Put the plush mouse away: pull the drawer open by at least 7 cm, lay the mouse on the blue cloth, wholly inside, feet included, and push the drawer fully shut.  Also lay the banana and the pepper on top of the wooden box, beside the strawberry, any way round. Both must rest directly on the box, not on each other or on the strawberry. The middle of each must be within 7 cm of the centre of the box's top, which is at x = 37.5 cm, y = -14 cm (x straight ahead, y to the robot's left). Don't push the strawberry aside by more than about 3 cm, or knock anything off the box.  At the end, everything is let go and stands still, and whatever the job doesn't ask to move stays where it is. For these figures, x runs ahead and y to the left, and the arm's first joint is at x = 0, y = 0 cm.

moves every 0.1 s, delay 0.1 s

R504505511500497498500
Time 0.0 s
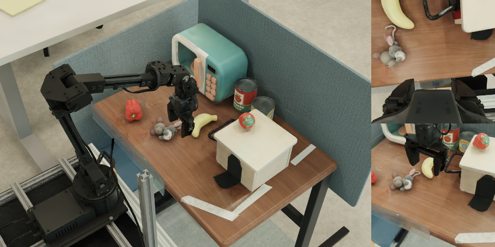C545 R496716457496600501451498587056

R508510519500495496500
R513518533500492497500
R515524540499489499500
R517530546499487500500
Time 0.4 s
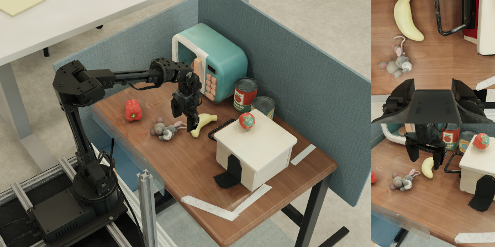C545 R501721469499600502442498581056

R518532547499486500500
R516529542498488501500
R513526535498490501500
R510519524499493500500
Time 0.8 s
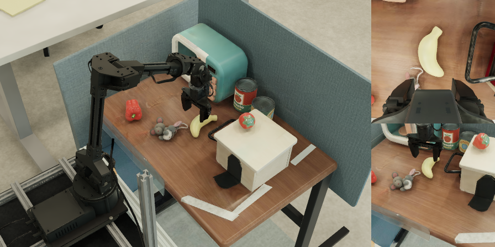C545 R508732486499600501429499570056

R507514515500496500500
R505506504
R504500497500501499500
R503498496
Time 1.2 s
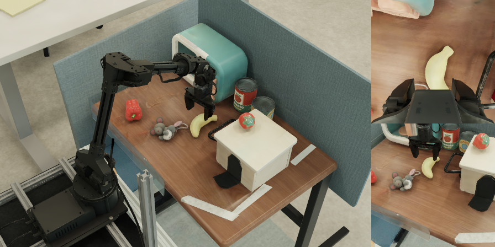C545 R509735490498600500426499567056

R503498497
R502499497
R502499498
R503499497
R503498497
R503498497
R502498497
R502498497
R503499497
R503499497
R502499497
R502499498
R502499497
R503498497
R503499497
R502499497
R502498497
R502498497
R502499497
R502499497
R502499497
R502499497
R502499497
R503498497
R504512495
R505526493
R502528493
R499526493
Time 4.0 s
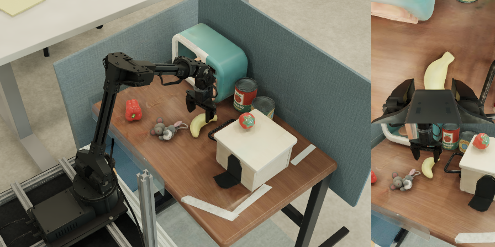C545 R510742491500600502425499566056

R500518495
R500514495
R500506495
R501499496
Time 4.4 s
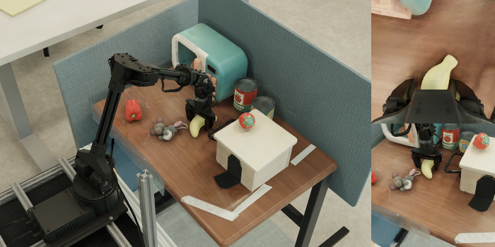C545 R510746491500600501425499567056

R501499496
R501499496
R501500496
R501500496
R501499496
R501500496
R502500496
R501499496
R501500495
R501500496
R501500496
R501500496
R501500496
R501500496
R501500495
R501500496
R500500497
R500500497
R501500497
R501501497
R501500497
R500500497
R501500497
R500500497
R500500497
R501499497500500500460
R500500496499500501460
R501500497499501500460
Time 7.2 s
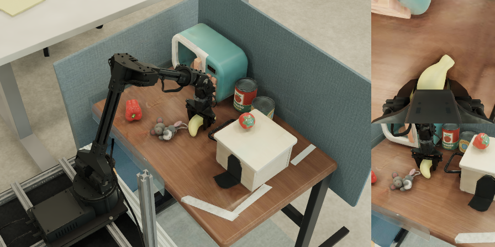C545 R510746490500600501425499566041

R501500498500501500460
R501500498500501500460
R501500498500501500460
R501499498
R501499498
R501500498
R501500498
R503483499
R504465501
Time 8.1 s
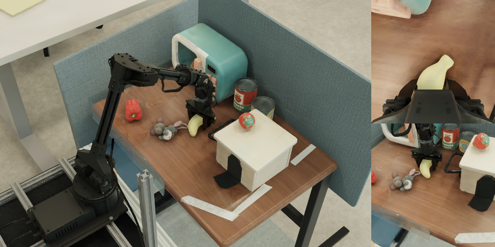C545 R509746490498600499425499566041

R503448500
R505434501502501498490
R511431493502495498490
R520431485502489498490
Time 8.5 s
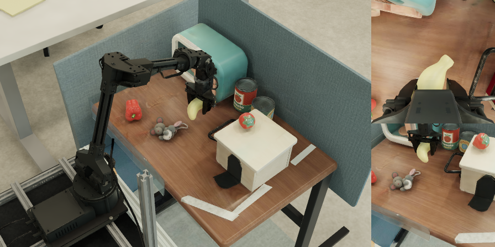C545 R510724490496600498422498562041

R534449477502478498490
R544466471502470498490
R546481466501468499490
R546489464500467500490
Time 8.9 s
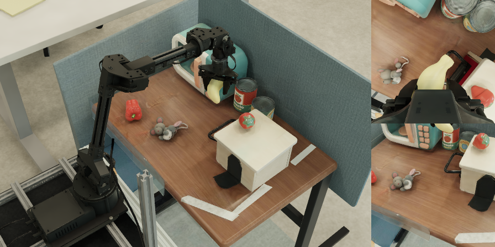C545 R524707481500600501402500521040

R544494463499467500490
R544496463500467500490
R544503462500468501490
R545510462499467501490
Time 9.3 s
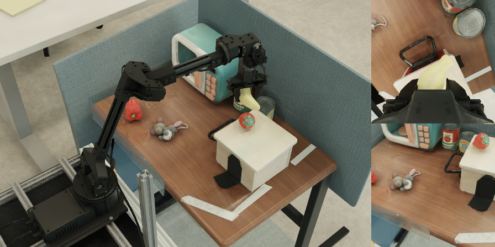C545 R541704469501600502406501466040

R536523467499474501490
R528535473499482501490
R514535486499490500490
R504532496
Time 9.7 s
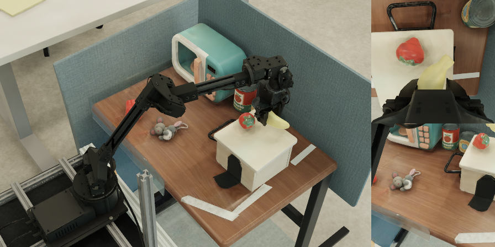C545 R552716459500600501421500439040

R498523499
R499513498
R499503497
R499496497
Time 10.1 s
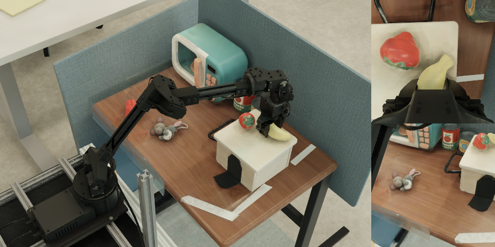C545 R552721459500600501420501439040

R499497498
R499499498
R500500497
R500499497
hold
R499500498
R500500498
R500500498
R500500497
hold
R500499498
hold
R500499498
R499499498
R500499497
hold
R499500499499499501515
R500500499499499500515
R500500499500500500513
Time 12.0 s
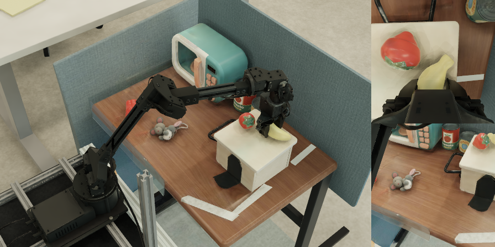C545 R552721459500600501421501439051

hold
hold
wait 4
R498482502
R496463505
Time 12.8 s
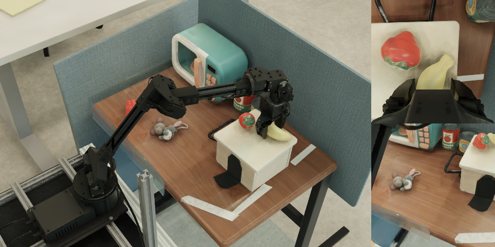C545 R551720458498600500421498439053

R482461513500502499500
R470467519500503498500
R451481527500503499500
R441494530501505499500
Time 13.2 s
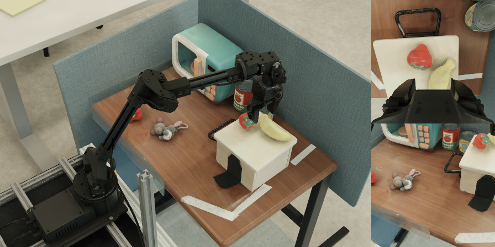C545 R541709463497600499418497443053

R438504530501506498500
R438508530501505498500
R439510530501504499500
R438512531501505499500
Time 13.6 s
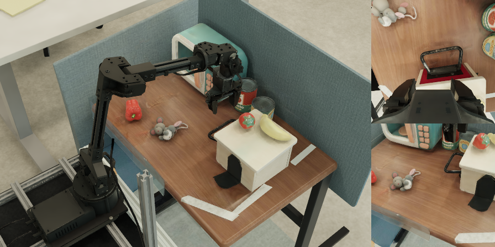C545 R517713473498600498412497453053

R438513531501505499500
R436513531501504499500
R437513531501504499500
R437514530502503500500
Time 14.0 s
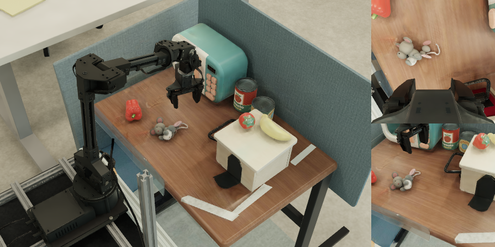C545 R494719484500600497407499464053

R436520531501503500500
R437525531501504500500
R444524526500502501500
R450522520499501501500
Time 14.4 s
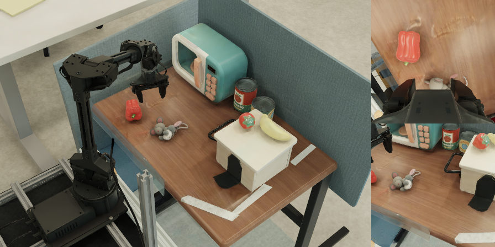C545 R472727495501600500404501471053

R466518513499501501500
R477516508500500501500
R491508504
R499500500499502500500
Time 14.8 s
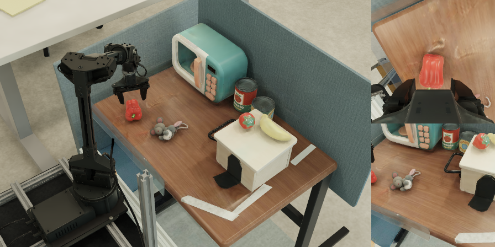C545 R463732499500600500404500472053

R500498500
R499498501
hold
hold
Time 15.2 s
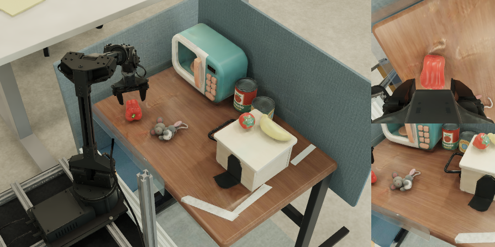C545 R463732499500600500404500474053

R500513500
R500526500
R500531499
R499529497
R499522498
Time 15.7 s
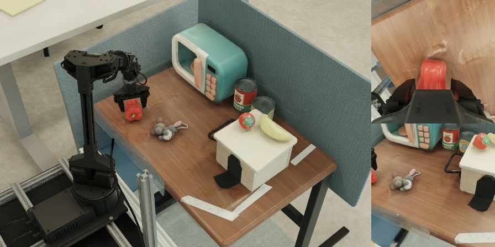C545 R463741499501600500403501474053

R499517498
R499507500
R499500501
hold
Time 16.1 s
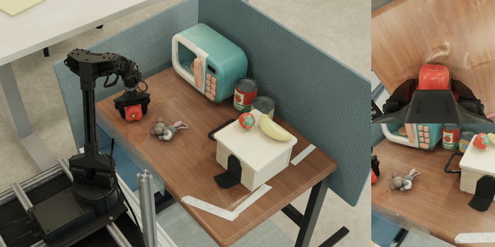C545 R463745499501600500403500475053

R499498502
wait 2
R499500500501500501460
R499500500501500501460
R500500501500500500460
